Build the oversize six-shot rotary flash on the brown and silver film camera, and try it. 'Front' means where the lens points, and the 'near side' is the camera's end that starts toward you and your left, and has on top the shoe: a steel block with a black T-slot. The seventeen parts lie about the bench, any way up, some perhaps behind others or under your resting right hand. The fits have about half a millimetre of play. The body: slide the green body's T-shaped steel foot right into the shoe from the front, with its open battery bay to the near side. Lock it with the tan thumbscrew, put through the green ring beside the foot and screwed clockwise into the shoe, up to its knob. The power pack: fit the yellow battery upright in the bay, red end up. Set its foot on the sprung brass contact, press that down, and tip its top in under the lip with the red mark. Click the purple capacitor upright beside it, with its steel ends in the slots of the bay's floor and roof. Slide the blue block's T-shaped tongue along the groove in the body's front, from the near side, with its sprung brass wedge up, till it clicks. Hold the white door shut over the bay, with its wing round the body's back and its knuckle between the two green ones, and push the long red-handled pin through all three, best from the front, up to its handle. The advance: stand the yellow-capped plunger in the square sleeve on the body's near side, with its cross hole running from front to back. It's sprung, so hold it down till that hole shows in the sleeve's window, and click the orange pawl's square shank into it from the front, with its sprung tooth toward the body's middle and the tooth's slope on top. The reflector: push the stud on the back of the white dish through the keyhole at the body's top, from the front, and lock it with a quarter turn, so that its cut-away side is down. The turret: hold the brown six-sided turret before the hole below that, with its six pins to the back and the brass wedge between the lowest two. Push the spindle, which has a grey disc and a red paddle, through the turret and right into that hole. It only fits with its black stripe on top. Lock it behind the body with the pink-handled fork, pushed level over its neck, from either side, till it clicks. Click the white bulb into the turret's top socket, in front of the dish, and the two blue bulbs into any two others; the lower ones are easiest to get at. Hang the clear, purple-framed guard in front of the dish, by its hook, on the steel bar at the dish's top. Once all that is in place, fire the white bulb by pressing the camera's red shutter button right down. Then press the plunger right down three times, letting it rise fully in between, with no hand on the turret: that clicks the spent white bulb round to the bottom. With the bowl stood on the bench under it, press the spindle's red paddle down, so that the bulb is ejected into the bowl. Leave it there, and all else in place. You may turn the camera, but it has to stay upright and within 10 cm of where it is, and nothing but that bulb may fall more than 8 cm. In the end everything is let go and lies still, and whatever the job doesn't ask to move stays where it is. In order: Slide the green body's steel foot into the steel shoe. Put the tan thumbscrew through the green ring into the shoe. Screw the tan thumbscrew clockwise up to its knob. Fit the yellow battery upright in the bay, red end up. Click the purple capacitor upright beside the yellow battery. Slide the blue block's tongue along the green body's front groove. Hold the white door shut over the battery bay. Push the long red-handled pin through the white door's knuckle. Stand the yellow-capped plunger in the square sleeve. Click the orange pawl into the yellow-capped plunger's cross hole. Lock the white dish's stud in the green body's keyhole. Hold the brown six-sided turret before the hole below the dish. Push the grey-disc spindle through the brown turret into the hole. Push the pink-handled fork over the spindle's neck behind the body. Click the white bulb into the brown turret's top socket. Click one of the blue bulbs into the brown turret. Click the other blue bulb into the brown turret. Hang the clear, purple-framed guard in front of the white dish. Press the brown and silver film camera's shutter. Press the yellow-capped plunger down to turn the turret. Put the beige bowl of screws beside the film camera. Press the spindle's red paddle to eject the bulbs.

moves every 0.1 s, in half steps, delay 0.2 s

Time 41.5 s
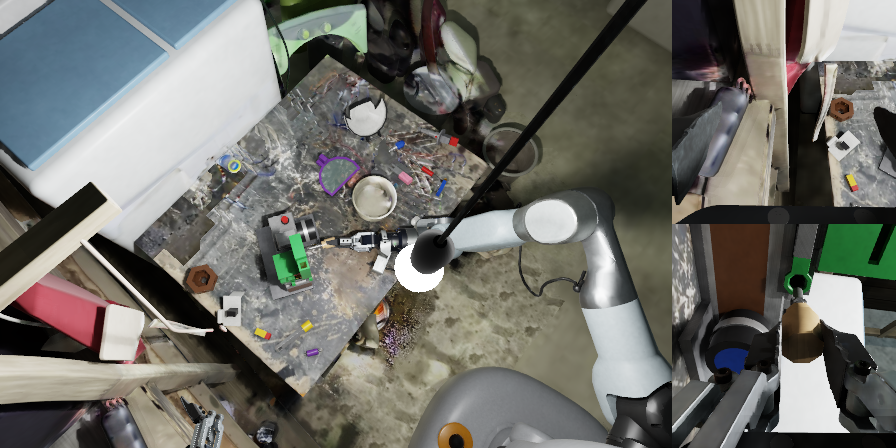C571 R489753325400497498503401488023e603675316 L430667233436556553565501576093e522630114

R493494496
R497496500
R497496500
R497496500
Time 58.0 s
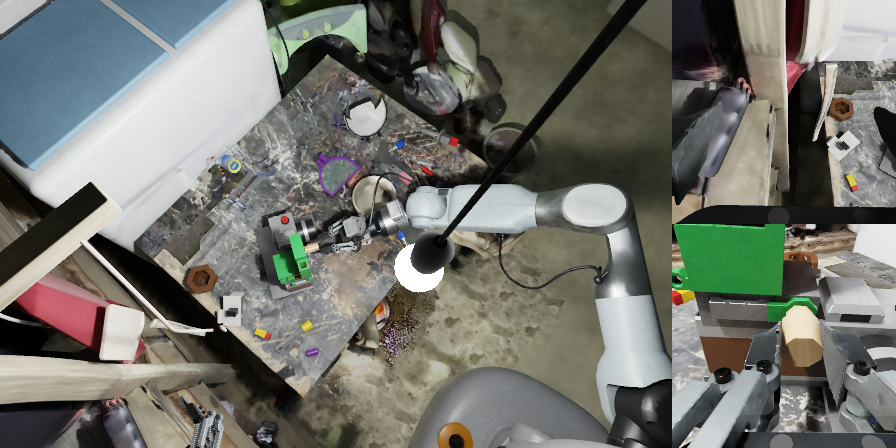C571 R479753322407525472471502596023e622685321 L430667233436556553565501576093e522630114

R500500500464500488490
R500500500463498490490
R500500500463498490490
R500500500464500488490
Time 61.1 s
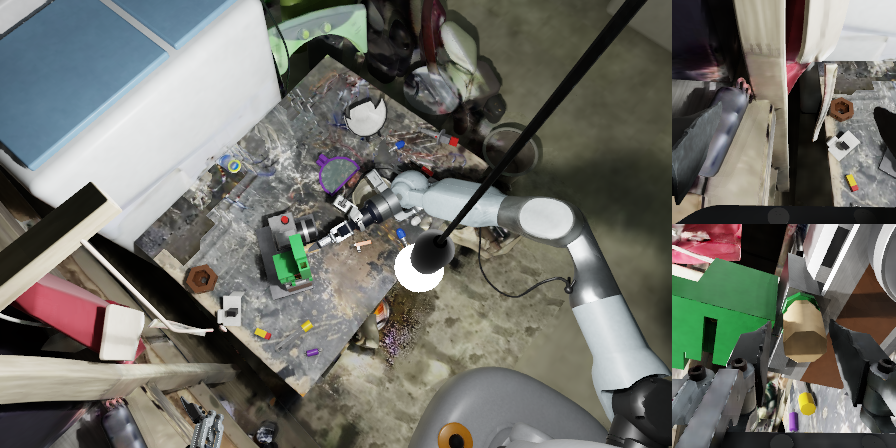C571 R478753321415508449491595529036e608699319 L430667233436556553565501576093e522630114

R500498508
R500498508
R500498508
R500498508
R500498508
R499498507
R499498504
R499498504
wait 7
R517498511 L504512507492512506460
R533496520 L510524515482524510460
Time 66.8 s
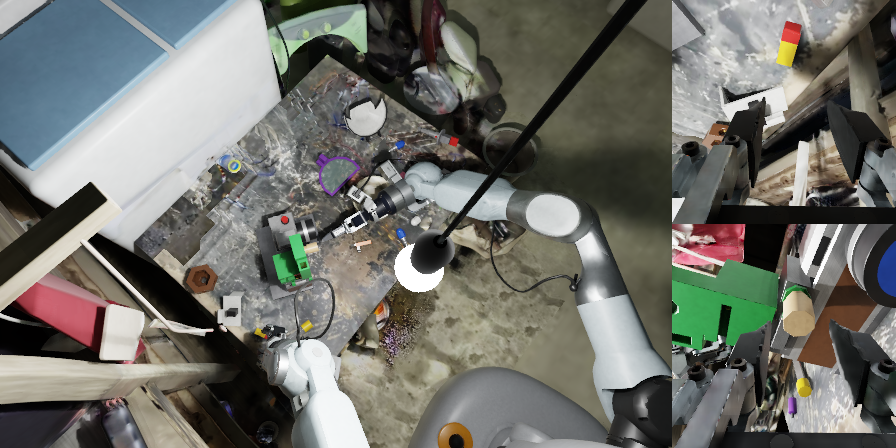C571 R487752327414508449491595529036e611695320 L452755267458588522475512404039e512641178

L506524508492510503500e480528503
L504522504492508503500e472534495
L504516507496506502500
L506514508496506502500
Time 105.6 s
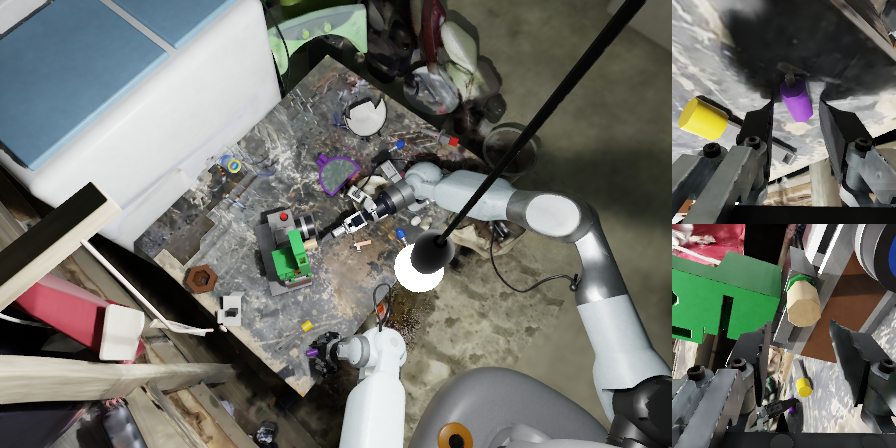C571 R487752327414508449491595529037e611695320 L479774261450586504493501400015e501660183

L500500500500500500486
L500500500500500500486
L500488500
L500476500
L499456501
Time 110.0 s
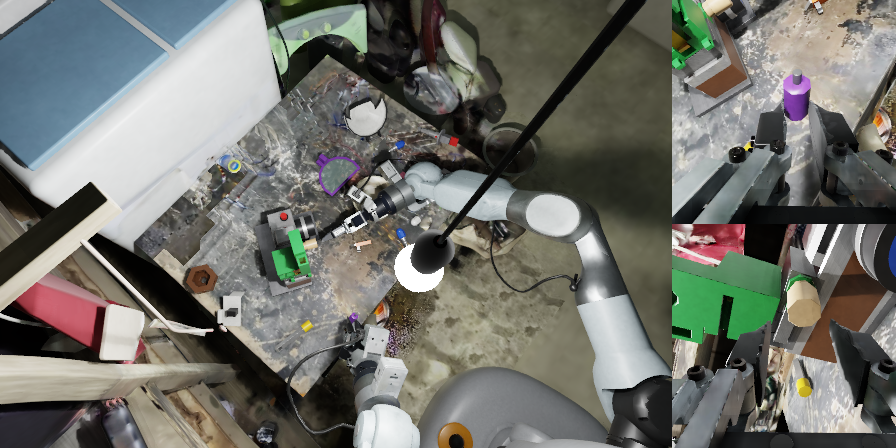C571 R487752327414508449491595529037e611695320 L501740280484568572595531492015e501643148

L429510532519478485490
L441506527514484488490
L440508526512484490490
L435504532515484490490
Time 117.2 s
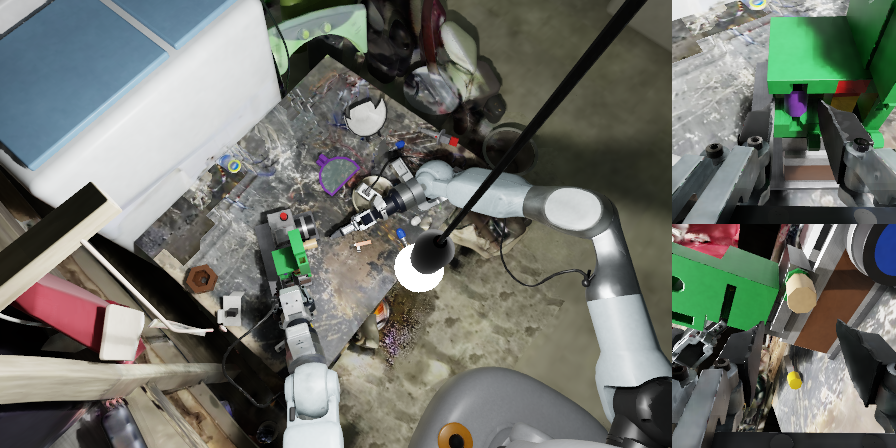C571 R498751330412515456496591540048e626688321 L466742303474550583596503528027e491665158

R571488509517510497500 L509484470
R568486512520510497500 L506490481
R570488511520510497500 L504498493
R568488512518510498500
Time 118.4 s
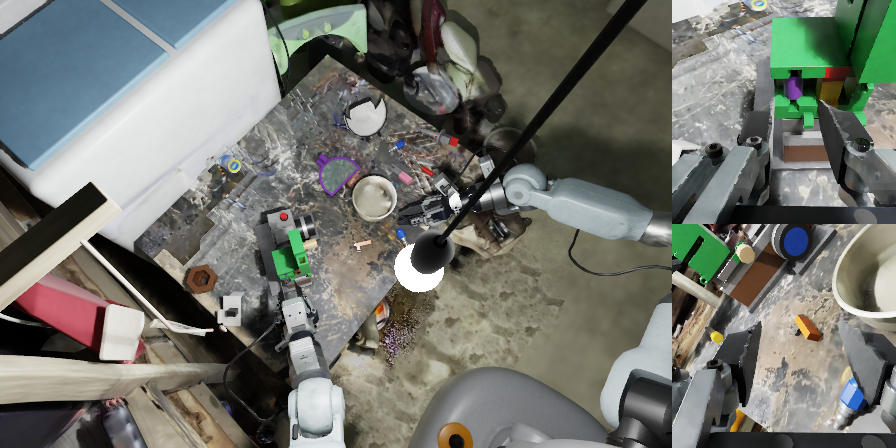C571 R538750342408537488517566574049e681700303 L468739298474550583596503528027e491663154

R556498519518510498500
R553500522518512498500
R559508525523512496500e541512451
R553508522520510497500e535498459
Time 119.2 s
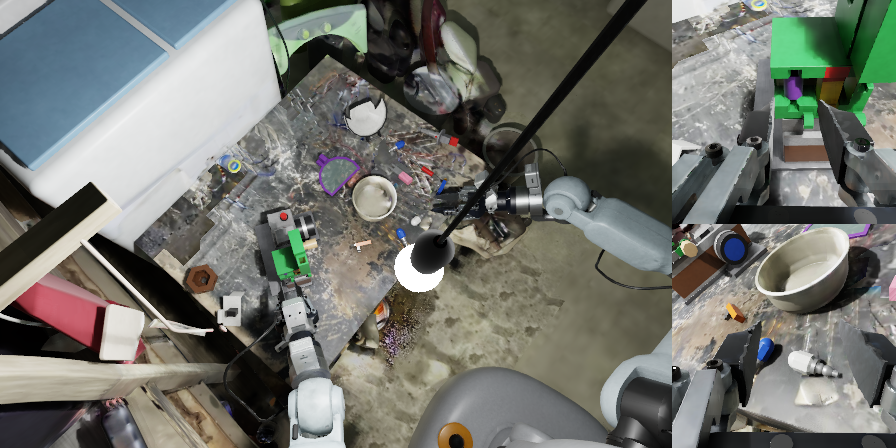C571 R563754355411541517534537586049e698712283 L468739298474550583596503528027e491663154

R548514528521510498500e523494467
R549518527517510497500e519492471
R527510515510506495500
R522508512508506497500
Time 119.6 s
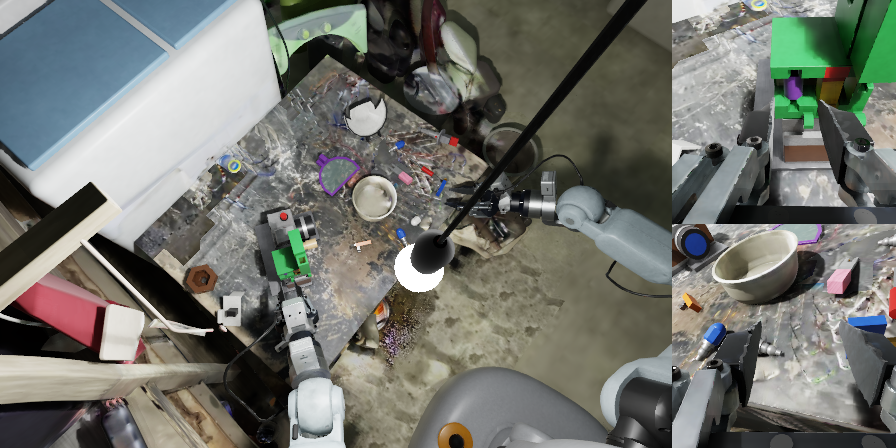C571 R572756360413540528540526588049e702713277 L468739298474550583596503528027e491663154

R519508512510504498500
R522514515508506500500
R519514512507504498500
R517512511506504497500
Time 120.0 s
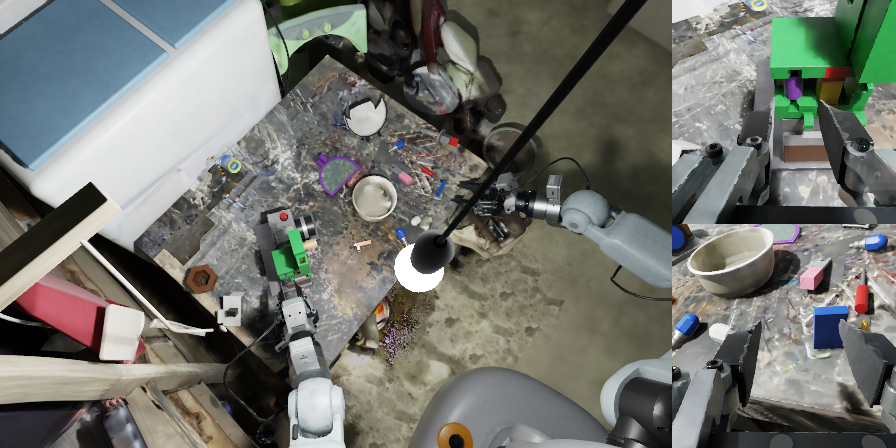C571 R575757363414539534544520588049e704713274 L468739298474550583596503528027e491663154

R514508511506504500500
R513508509506504500500
R514510508
R513508509504504498500
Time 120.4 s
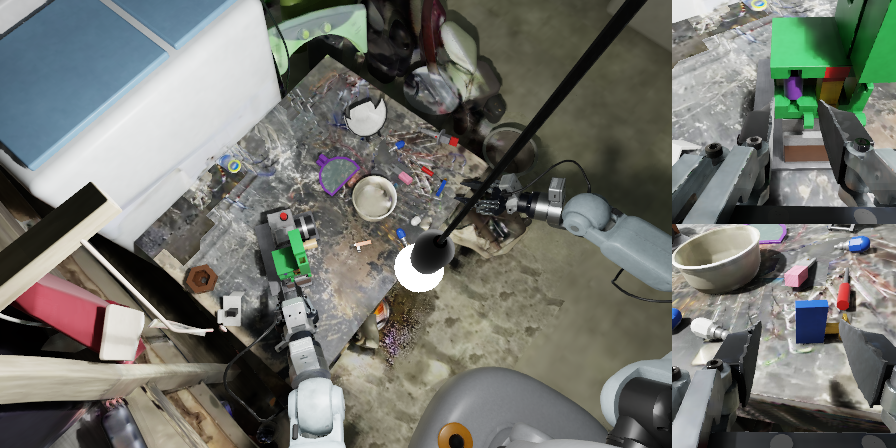C571 R578759365416538537546515588049e704714273 L468739298474550583596503528027e491663154

R510506507
R504504501
hold
hold
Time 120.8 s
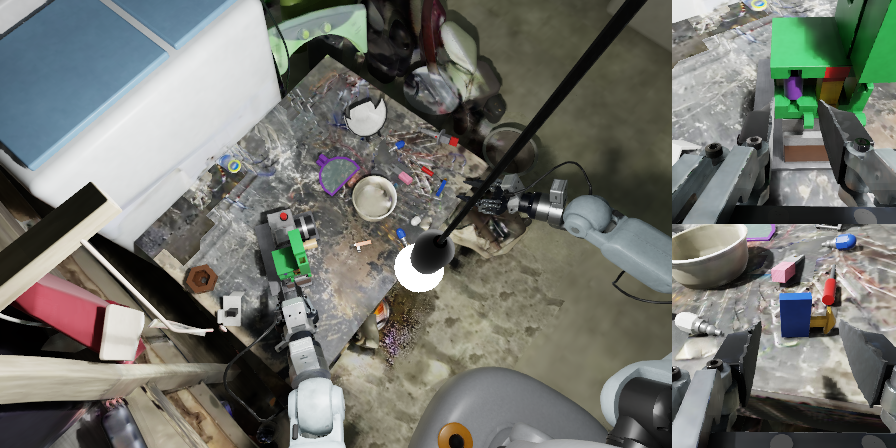C571 R580760366417538540548513587049e704714273 L468739298474550583596503528027e491663154

hold
R482510508
R462520517503498500500
R451522523
R455522524503500497500
R472514515
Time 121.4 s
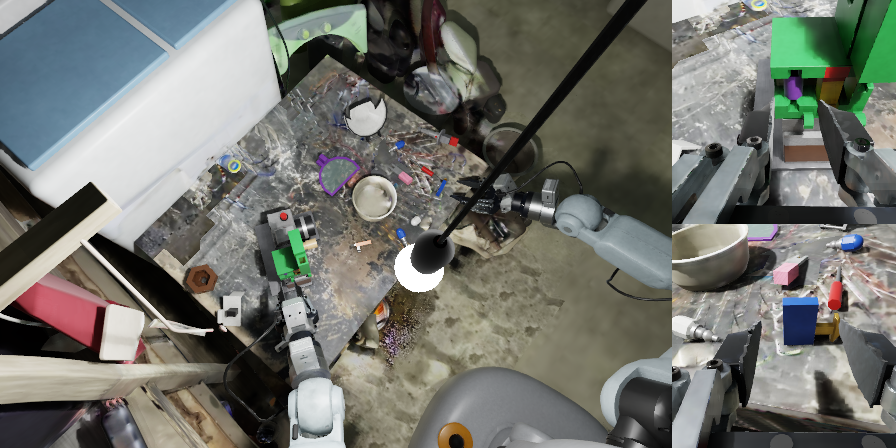C571 R572763369416538539547512588049e701713278 L468739298474550583596503528027e491663154

R485508508
R492506509
R496502507
R499500504
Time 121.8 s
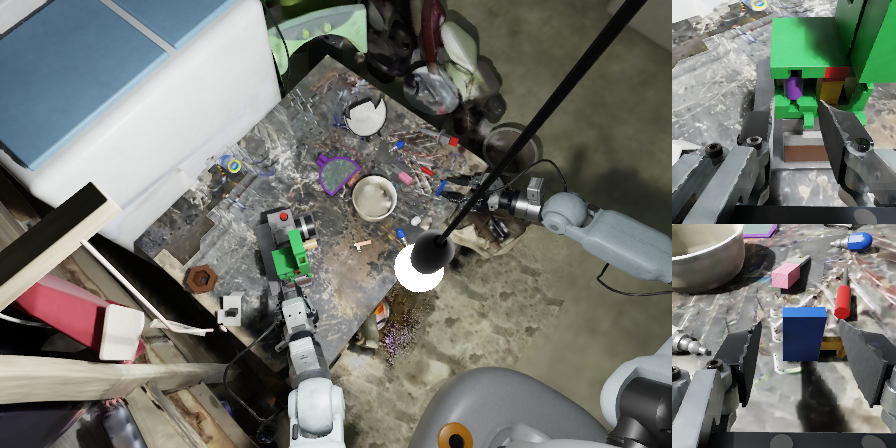C571 R569765370417539540547511588049e699712283 L468739298474550583596503528027e491663154

R502500504501500501460
R500498503501500501460
R500500503500500500460
R500498503500500500475
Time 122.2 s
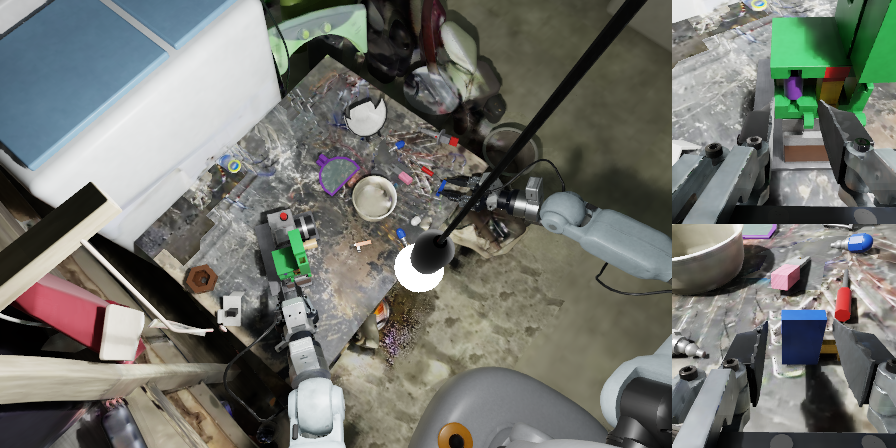C571 R569765370416538540547511588026e698712284 L468739298474550583596503528027e491663154

R500498503500500500475
R500500503500500500475
R500488503
R500474503
R499454501
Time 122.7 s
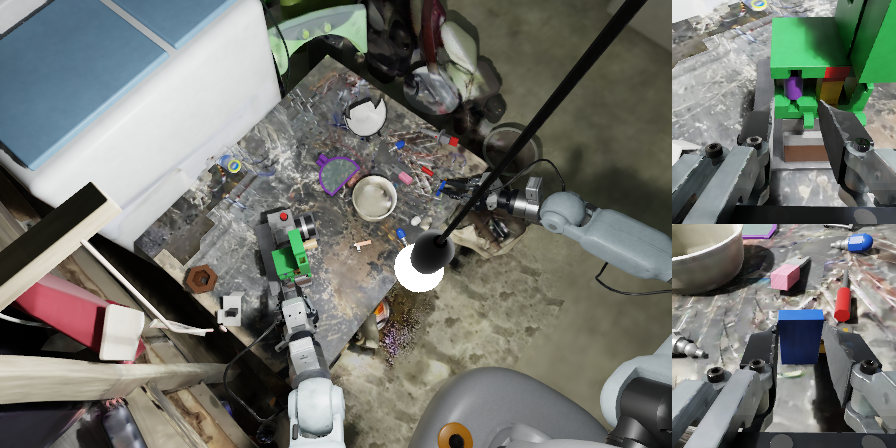C571 R569765371417539540547511588027e698712283 L468739298474550583596503528027e491663154

R499444499
R499460499
R499484499
hold
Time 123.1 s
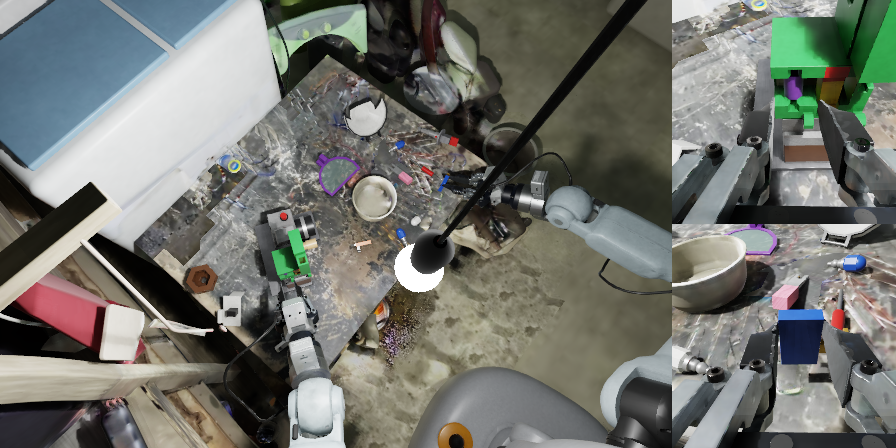C571 R569756371416538540547510588027e699712282 L468739298474550583596503528027e491663154

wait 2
R482498481508496500490 L497470494
R463494463521492498490 L493442488
R458492457521492498490 L491432489
R455492455521490498490 L490438482
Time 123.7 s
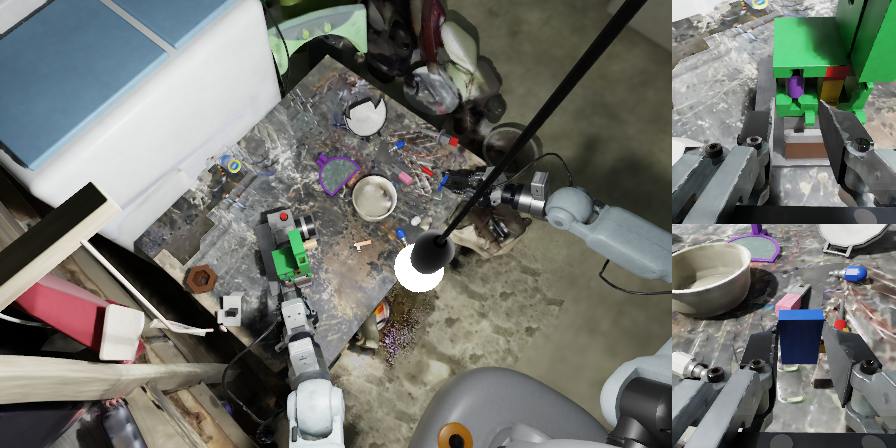C571 R566756369416536541545503589027e699712282 L467735297474551582596504529027e492661151

R452490452525490499490 L486440474
R458492455521490498490 L484444476
R458492455521490498490 L487494476
R453488456525490499490 L486544471
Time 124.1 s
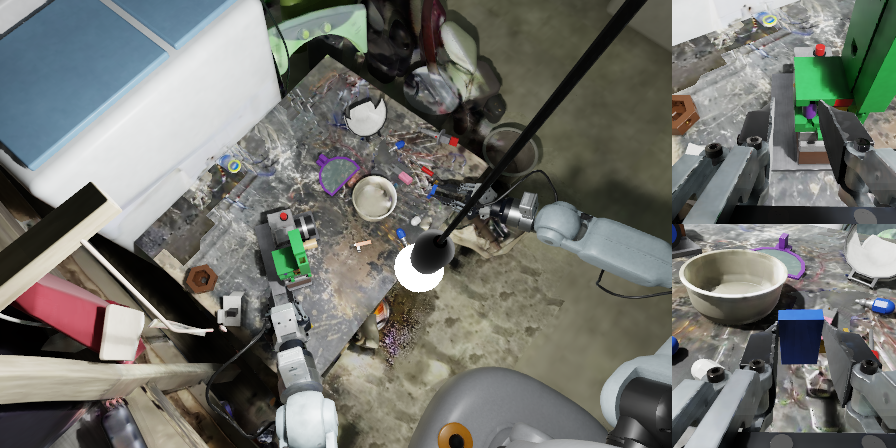C571 R558754360414531541539488591027e698711284 L463723292473550582596504529027e493657145

R458494455521490498490 L486560471
R459494456520490497490 L489564479
R456490456524490498490 L494566486
R456492456521490498490 L494568486
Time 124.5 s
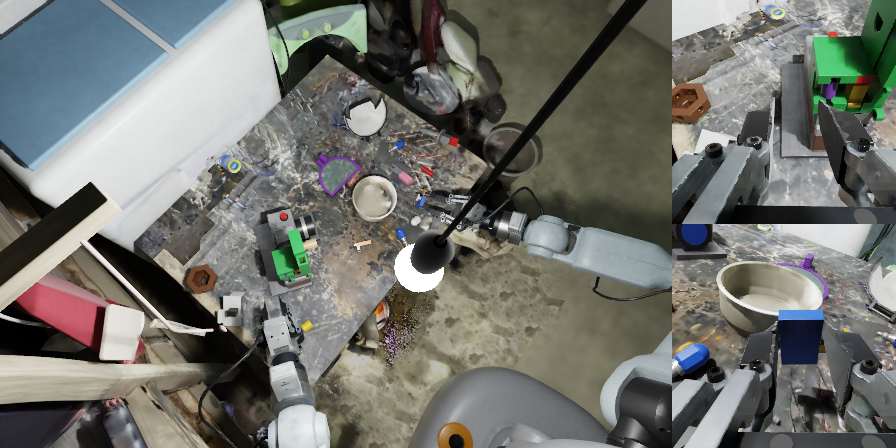C571 R549752352412524541533470589027e696708288 L460733287473549583596504528027e492660142

R455494452521490498490 L498538493
R449488449527490498490 L500508500
R458490457521490498490
R458490457521490498490
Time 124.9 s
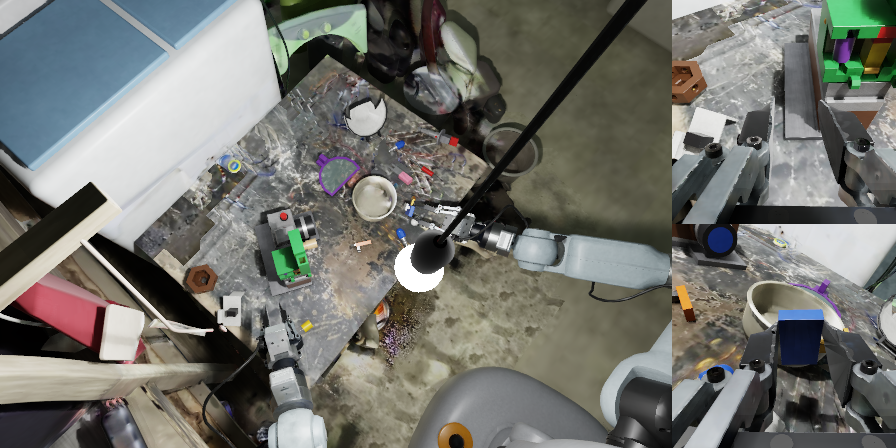C571 R541751344410520539528456585027e691705294 L460740285474550582596504528027e491663142

R453488456528490499490
R459490456520490499490
R459492456518490498490
R452488455527490498490
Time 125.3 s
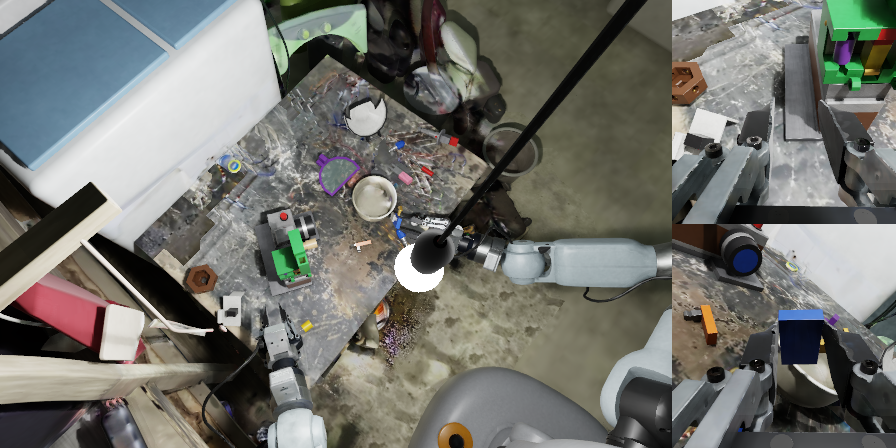C571 R533749336408515536521442579027e683699302 L459739286474550582596504528027e491663142

R460492457521490498490
R462498459521490495490
R455496455528490496490
R460494457521490498490
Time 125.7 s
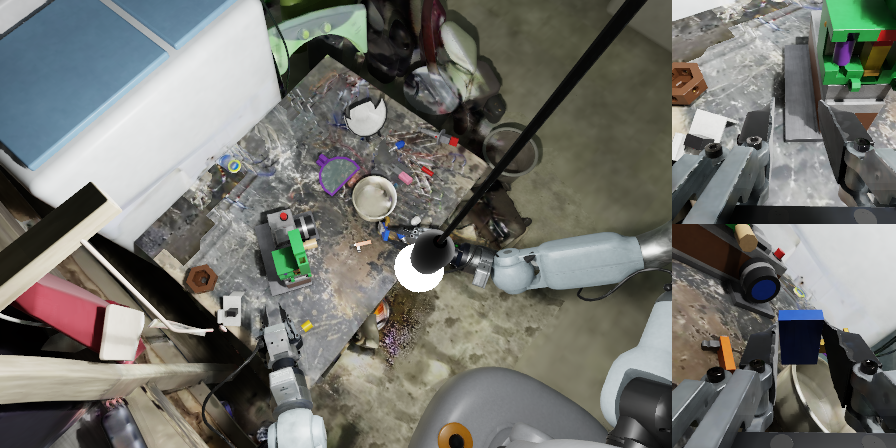C571 R524747328406510533516428567027e671692310 L459739286474550583596504528027e491663142

R462500456520492497490
R455494455528492496490
R459492456521490498490
R461492460521490498490
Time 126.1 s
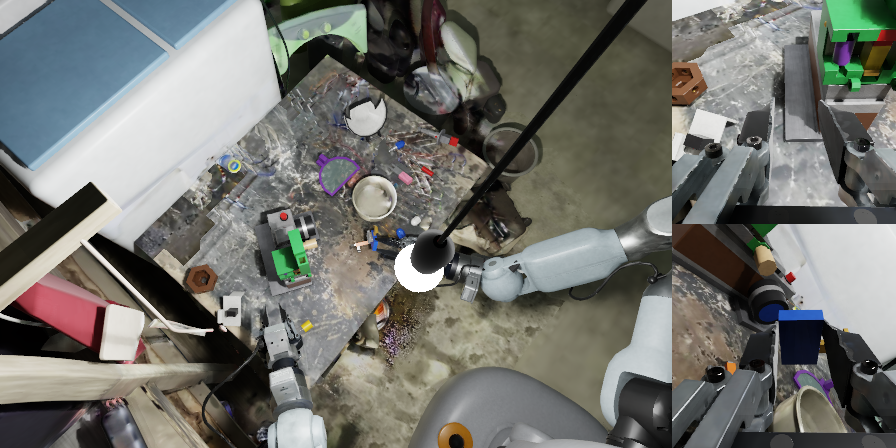C571 R516746320405507529511418556027e659686315 L460739286474550583596504528027e491663142

R453492456528490496490
R461490463521492498490
R462490464521492498490
R453490459527490498490
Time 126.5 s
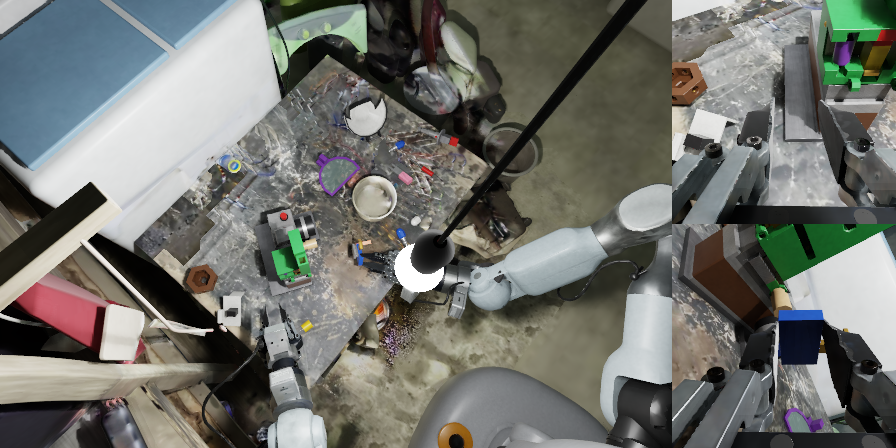C571 R508744312403505524506410543027e646682319 L460739286474550583596504528027e491663142

R458488463523490499490e435480505
R461492466523492499490e435478502
R456492462527492498490
R459490465521492498490
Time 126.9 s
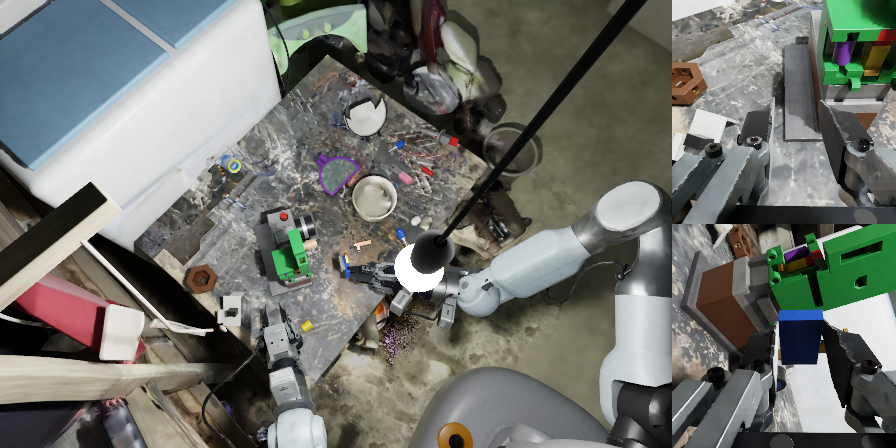C571 R501743304402503519502404528027e634679320 L460739286474550583596504528027e491663142

R465490473518494498490
R467492477518494498490
R468490476517494499490
R475492482513496501490
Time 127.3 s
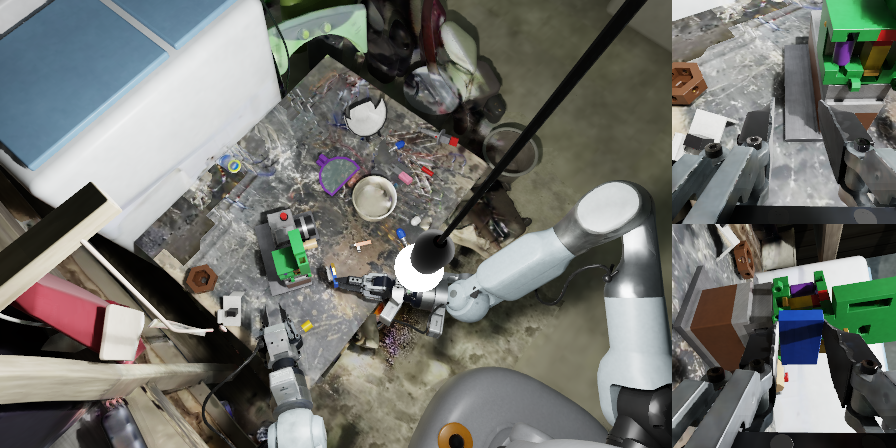C571 R493742297401503514499401513027e623677320 L460739286474550583596504528027e491663142

R486494492507496501490
R486496500506498500490
R483496503
R482492502507498501490
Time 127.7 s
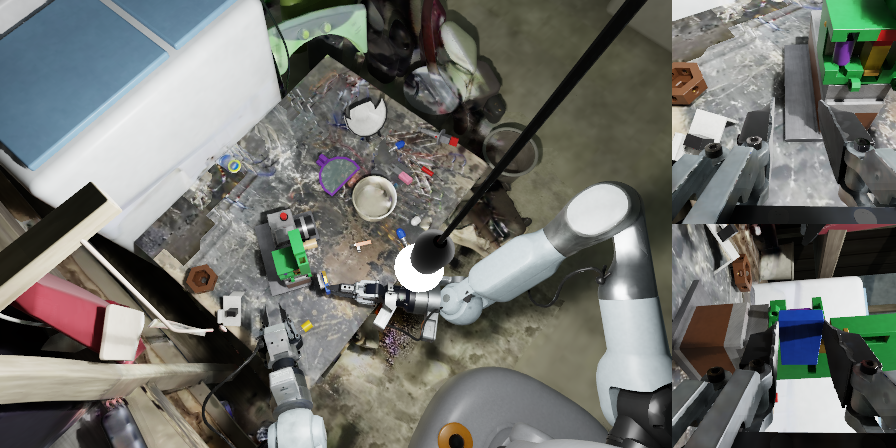C571 R490742295401503512498400508027e619676319 L460739286474550583596504528027e491663142

R482492502507498501490
R482494505
R482494505504500501490e479486494
R486494503e481486494
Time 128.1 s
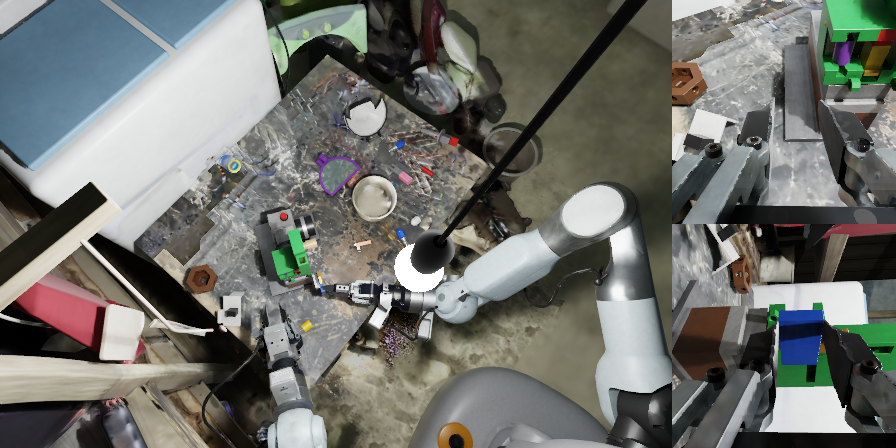C571 R486741295401502511498400505027e616675319 L460739286474550583596504528027e491663142

R493494502
R497494503
R497494503
R497496503
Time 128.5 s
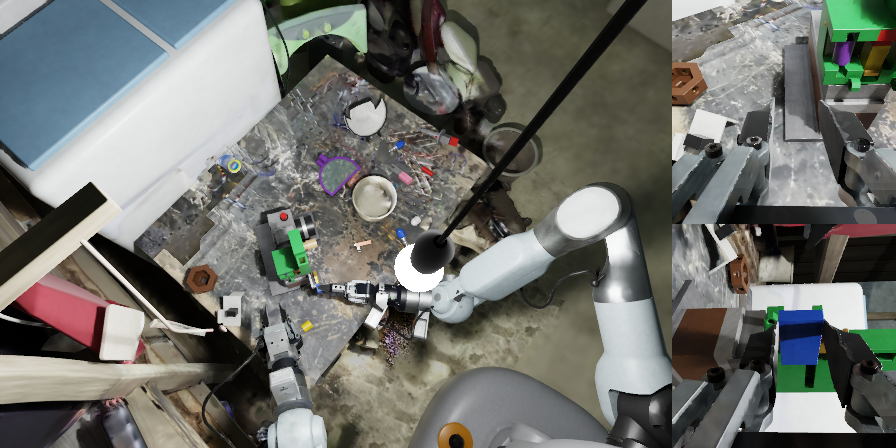C571 R485741295401502511498400504027e614674318 L460739286474550583596504528027e491663142

R497496503
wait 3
R497496506501498501490
R498496511
R498496517
R498496514501498501490
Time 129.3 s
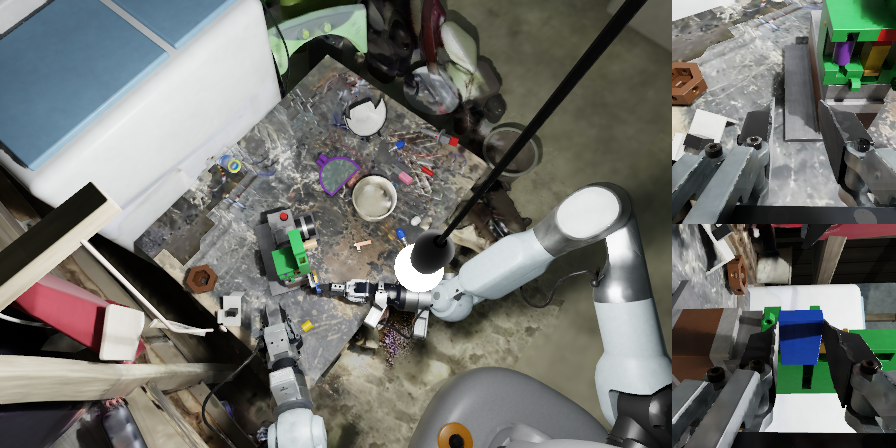C571 R485740296400501510499400503027e614673318 L460739286474550583596504528027e491663142

R497498509
R499500507
hold
hold
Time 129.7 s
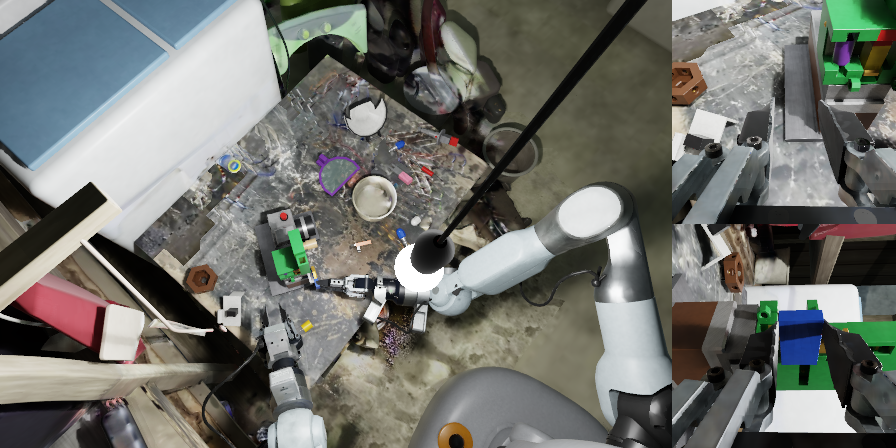C571 R484740298400501509500400503027e615673318 L460739286474550583596504528027e491663142

hold
R501500501
R501502501
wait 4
R500500503500500497490
R499502507
R498498511
R496498513
R496498510
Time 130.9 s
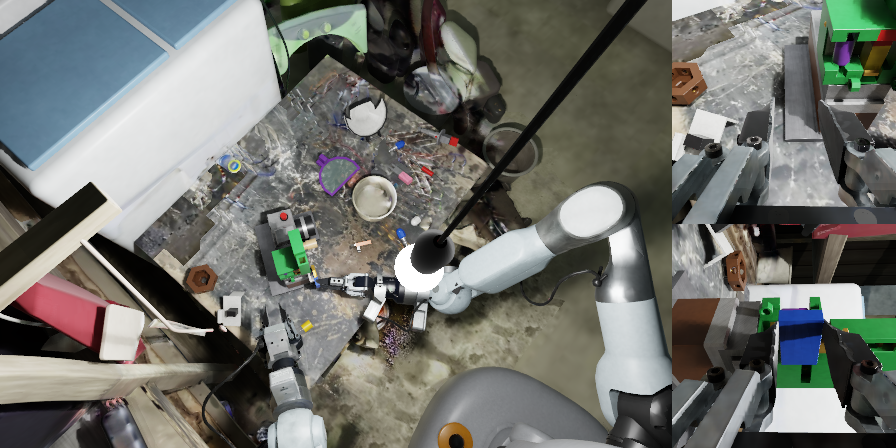C571 R484740298400502508498400503027e615672318 L460739286474550583596504528027e491663142

R499498507
R500500506
R500500506
R500500506
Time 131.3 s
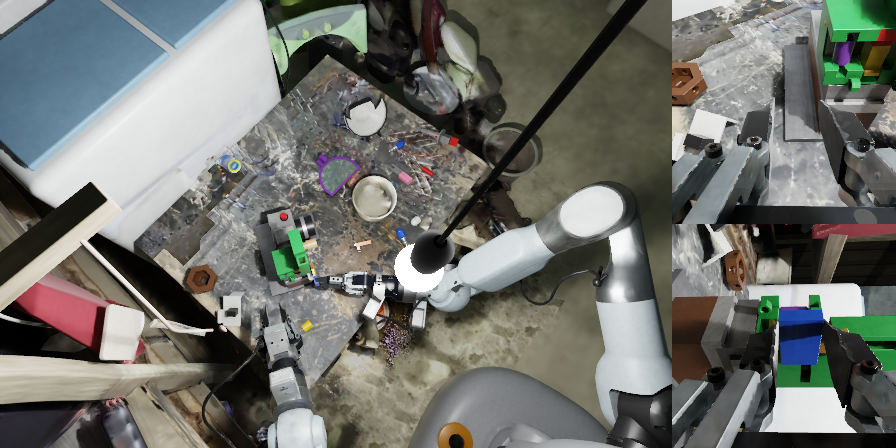C571 R484740299400502508498400503027e615672318 L460739286474550583596504528027e491663142

R500500506
R500500506
R500500506
R500500506
R500500503
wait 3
R498500511
R495500523
R492500529
R492500529
R492500529
R491500533
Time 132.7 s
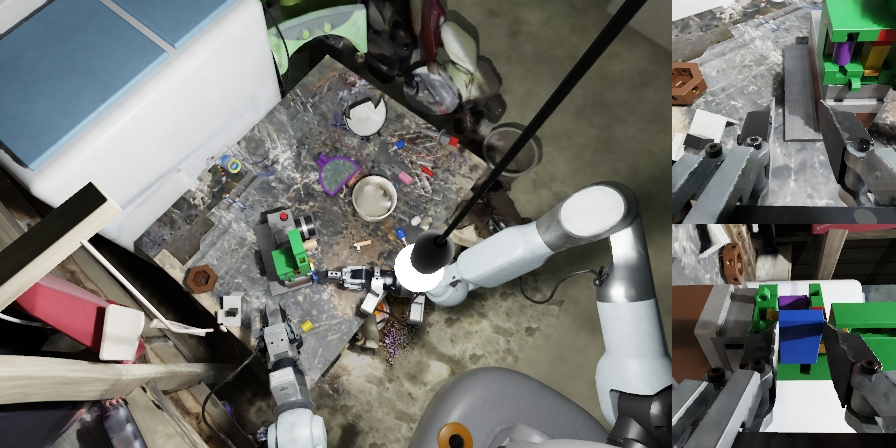C571 R483740302400502508499400503027e615672318 L460739286474550583596504528027e491663142

R492502526
R496502519
R498500517
R496500516
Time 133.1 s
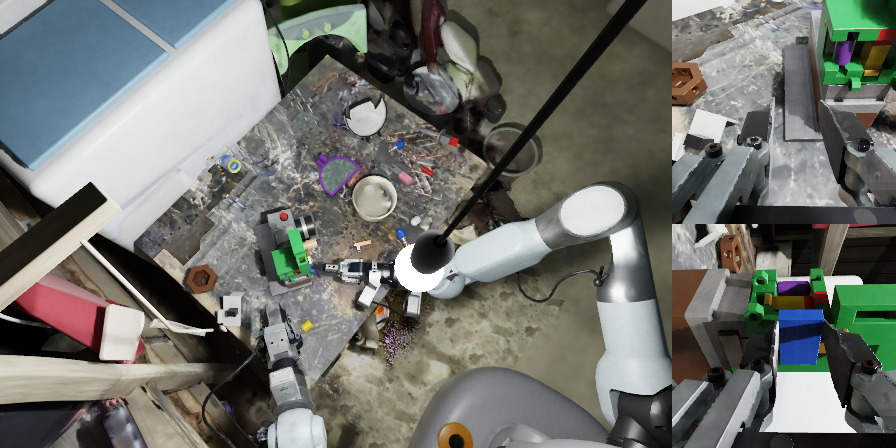C571 R481740307400502508498400503026e615672318 L460739286474550583596504528027e491663142

R496502519
R496502519
R498500514
R499500510
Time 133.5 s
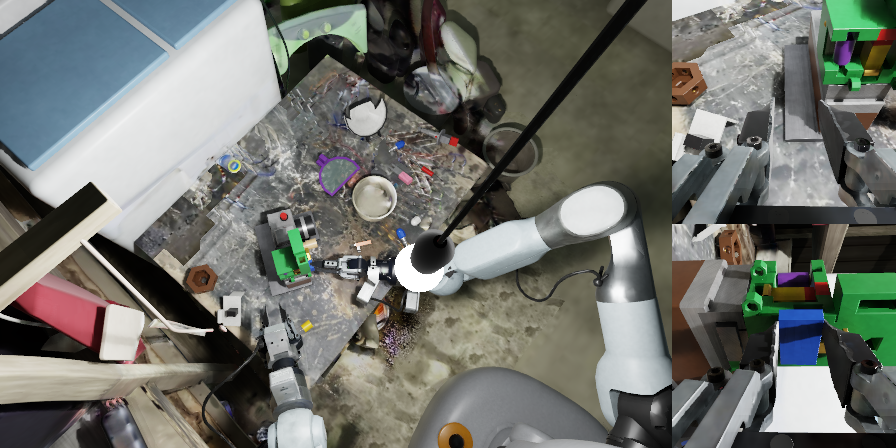C571 R481740309400502508499400503026e615672318 L460739286474550583596504528027e491663142

R500502506
R500502506
R502500504
R502500504
R500502503
R500502503
R500500506
R500500506
R502502504
R502502504
R500502503
R500500503500502500515
R500500506500502500515
R500500503500502500513
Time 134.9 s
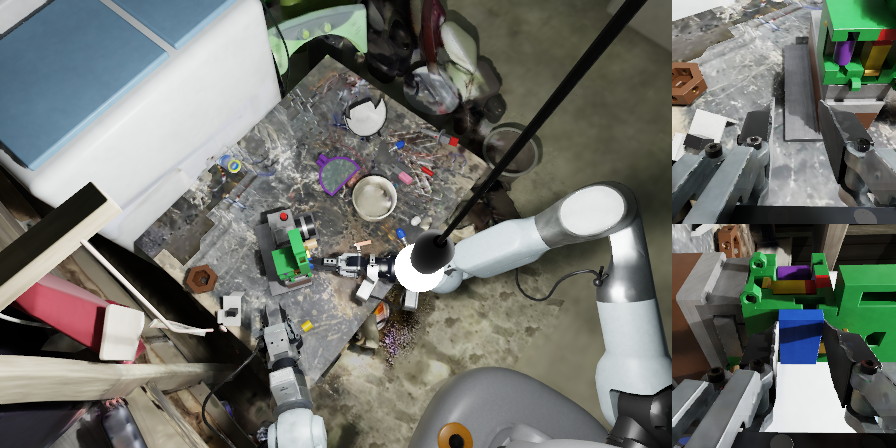C571 R481740309400502508498400503027e615672318 L460739286474550583596504528027e491663142

R500500492499498501505
R498500490
R498502490
R498502490
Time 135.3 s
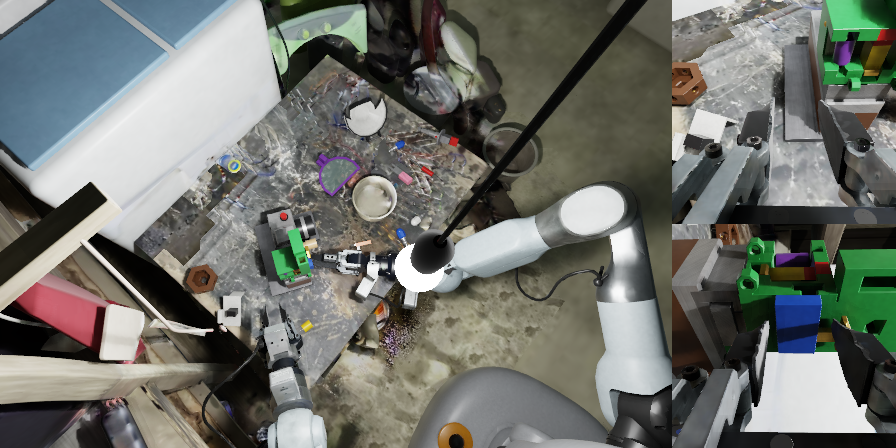C571 R481740312401501510499400503039e616672318 L460739286474550583596504528027e491663142

R500500489
R498500487
R498500487
R498500487
R498500487
R498500487
R498500490
R500500492
R500500494
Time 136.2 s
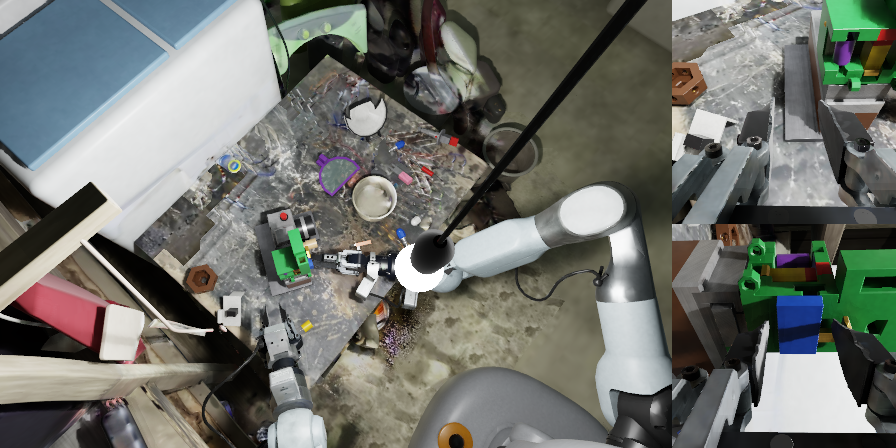C571 R481740311400501510499400503039e616673318 L460739286474550583596504528027e491663142

hold
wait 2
R520500497 L494506497492508512509
R539500493 L487512496481516523509
R552500497 L480514495475518526507
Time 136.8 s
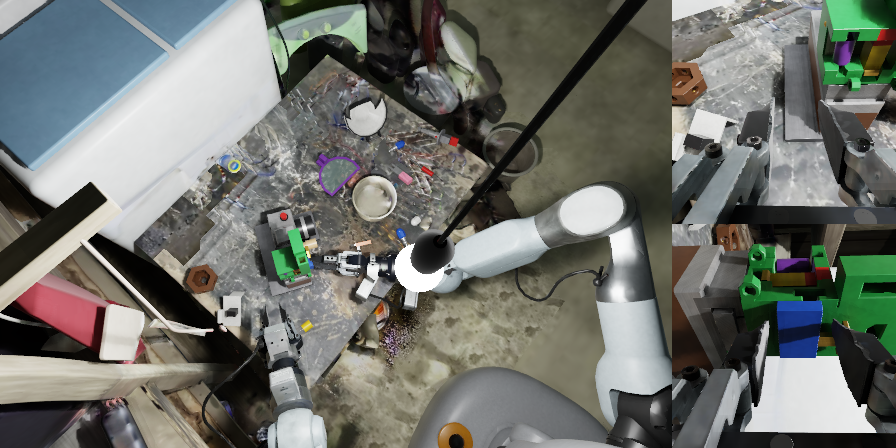C571 R482740310400501509499400503039e617672318 L460740286474551582596507526029e491661143

R551498496 L479510496478518526500
R531498499 L477510495478518526500
R513500501 L479514494477516528500
L477510495477516528500
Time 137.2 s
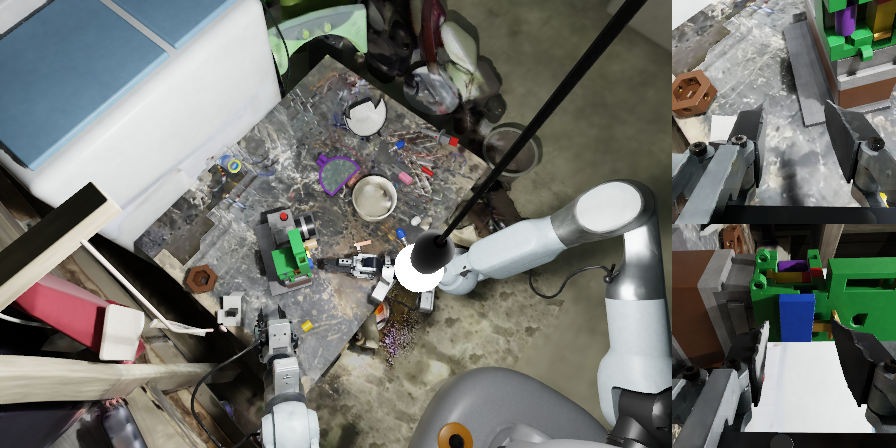C571 R491740309400502509499400504039e623672319 L457743285475560576596528509036e493657148

R500498503 L480512495477518525500
R500498503 L477512495478518526500
L477512495477518528500
L479512494477518528500
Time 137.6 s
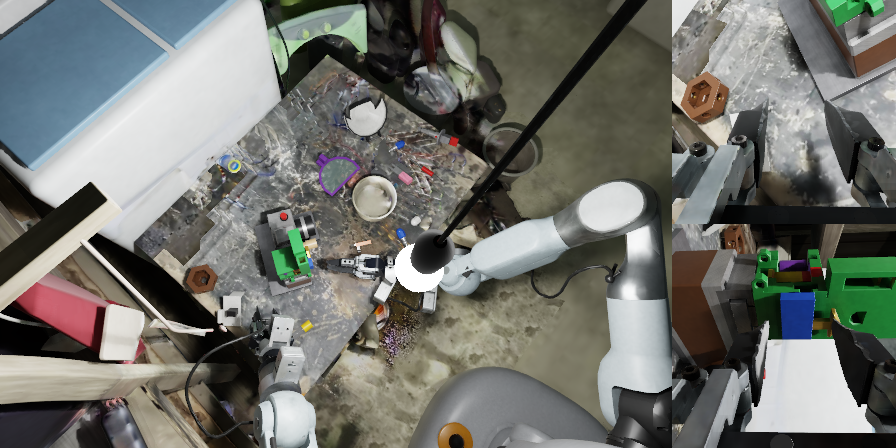C571 R491740309400501509499400503039e624672319 L453746284473566570588546490036e496652155

L477510495478518526500
L479512494478518526500
L480510495477518528500
L480510495477518528500
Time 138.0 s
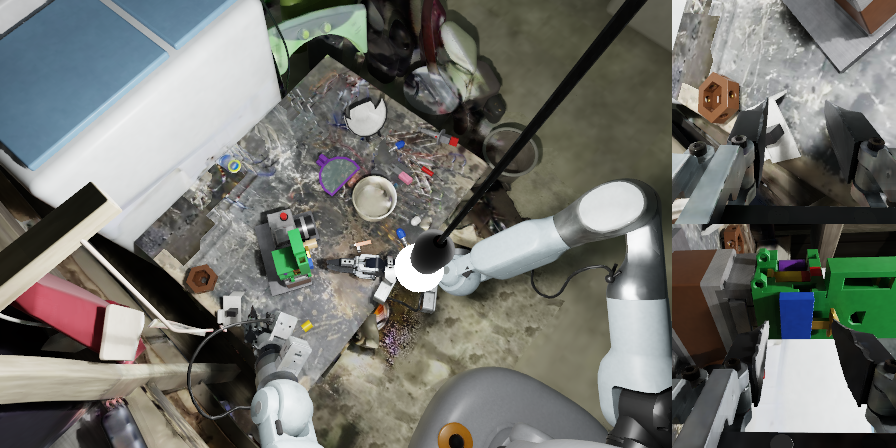C571 R491740309400501509499400503039e624672319 L450749283469572562575559470036e500648163

L479510496478518526500e505504524
L479512494477518525500e501510517
L481514496478518523500
L484512499478518526500
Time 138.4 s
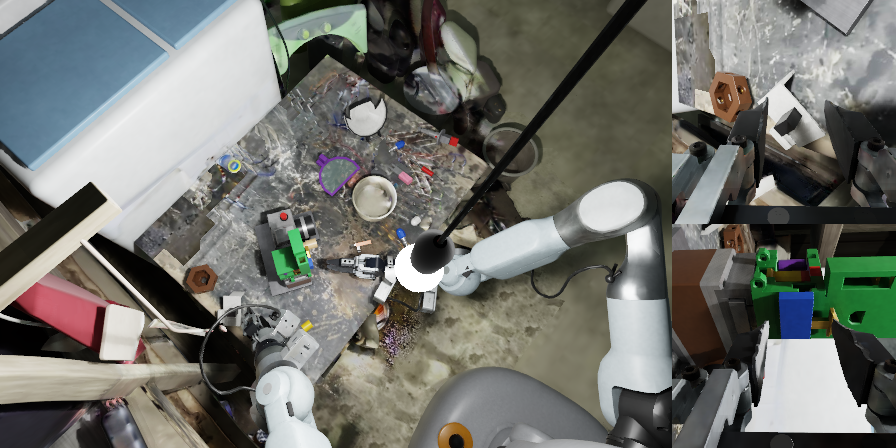C571 R491740309400501509499400503039e624672319 L446752282463575554558565450036e503646170

L481514496477518528500
L480510495477518528500e501510517
L480510495477518525500e493516510
L484514496478518523500
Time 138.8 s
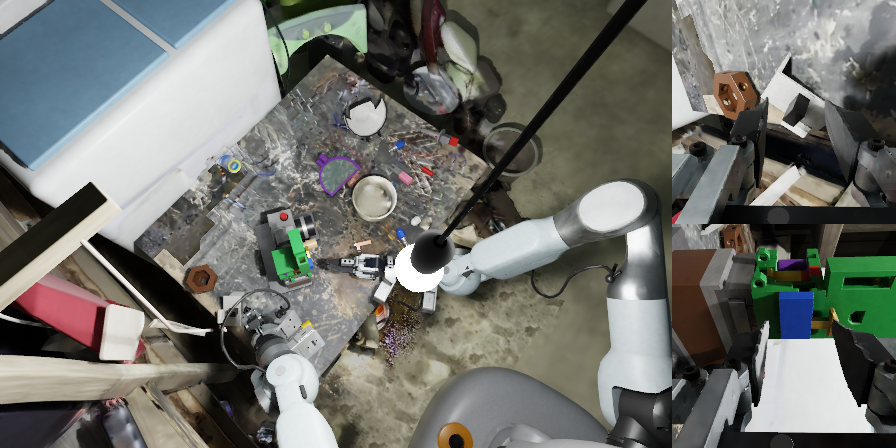C571 R491740309400501509499400503039e624672319 L443754282455576547536564432036e506647176

L484514499478520526500
L484514496478518523500e499512516
L483508495484514520500e490518505
L489508498489510514500
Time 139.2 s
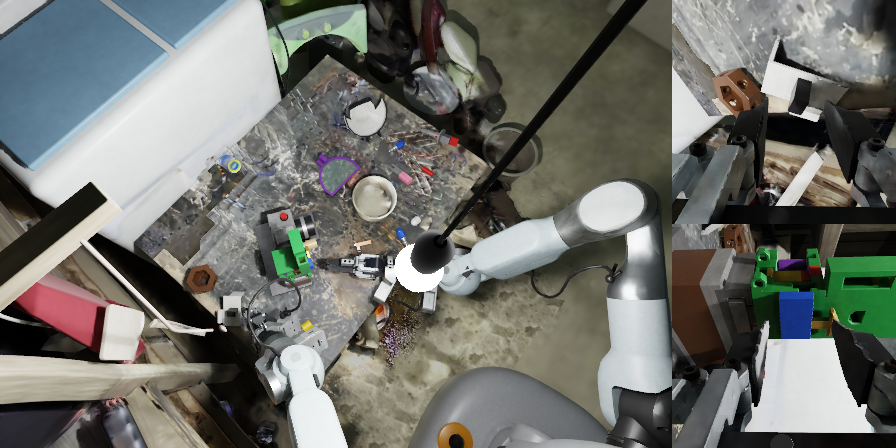C571 R491740309400501509499400503039e624672319 L439757281447574542514556418036e506648180

L491510497486510515500
L491512497484512518500e493516507
L490510496484512518500e486520498
L494508497493506507500
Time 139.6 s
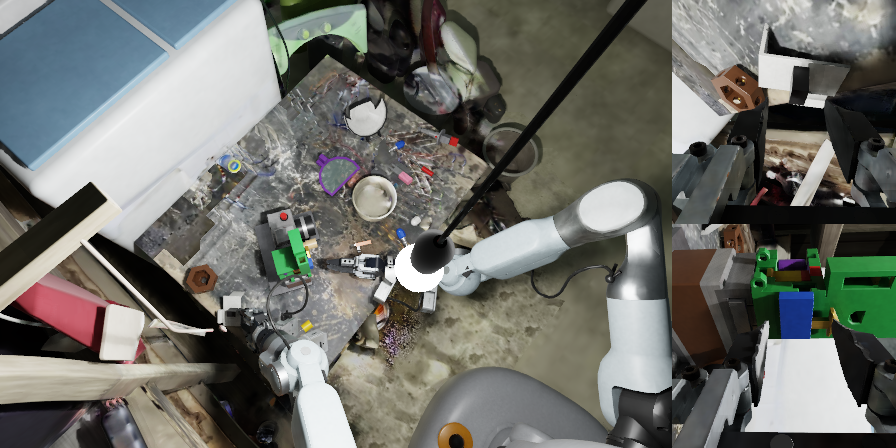C571 R491740309400501509499400503039e624672319 L437759281441571538499547412036e506651182

hold
hold
hold
hold
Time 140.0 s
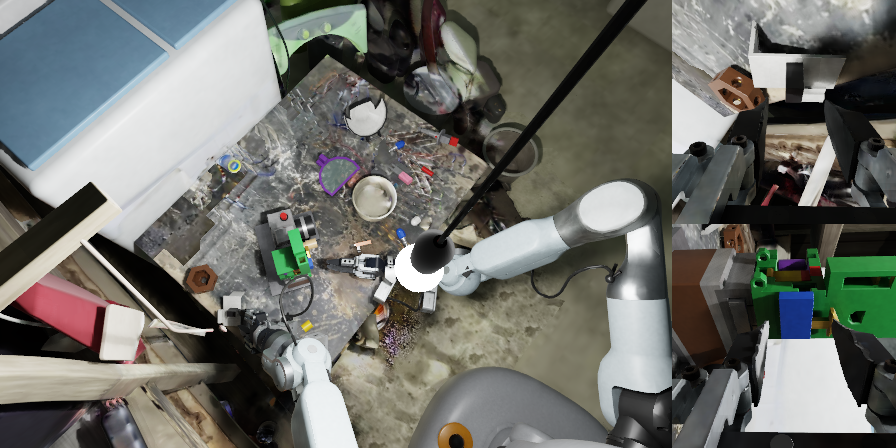C571 R491740309400501509499400503039e624672319 L436759281440570538497546411036e504655183

L486516509
L474534516
L468544519e472562507
L465540520e467566500
L478524512
L488510507
